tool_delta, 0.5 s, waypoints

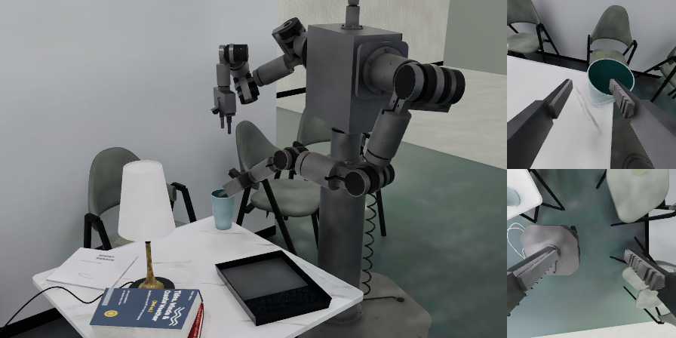R -108 635 2211, 3 100 0, -35 1 94, 78. L -92 746 1827, -62 57 54, 61 -7 79, 43. Camera 905, 0 34 94, 100 0 0

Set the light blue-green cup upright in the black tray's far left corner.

R500500500 L495493572500500500499
